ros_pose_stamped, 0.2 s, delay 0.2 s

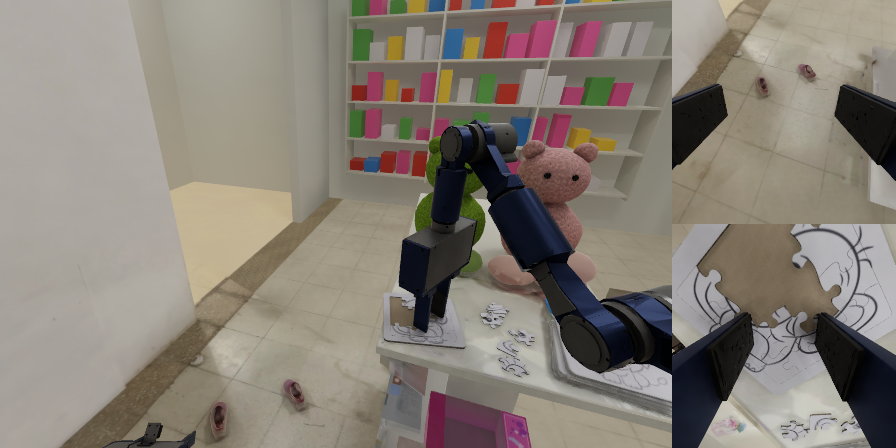R 566 -168 19, -1 0 -100, 69 -73 -1, 46. L 579 379 -350, 75 -1 -66, -1 -100 0, 86. Base. Camera 107 2 404, 91 0 -41, 0 -100 0
right_pose: {position: {x: 0.5659, y: -0.1679, z: 0.0186}, orientation: {x: -0.929, y: -0.369, z: 0.003, w: 0.003}}
right_gripper: {position: 0.0463}
left_pose: {position: {x: 0.5787, y: 0.3791, z: -0.3502}, orientation: {x: 0.912, y: -0.003, z: 0.410, w: 0.002}}
left_gripper: {position: 0.0860}
base: {forward: 0.0000, left: 0.0000, turn_left: 0.000}

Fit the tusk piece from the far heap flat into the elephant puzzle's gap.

right_pose: {position: {x: 0.5452, y: -0.1758, z: 0.0775}, orientation: {x: -0.928, y: -0.372, z: 0.002, w: 0.001}}
right_gripper: {position: 0.0684}
left_pose: {position: {x: 0.5788, y: 0.3791, z: -0.3502}, orientation: {x: 0.912, y: -0.003, z: 0.411, w: 0.001}}
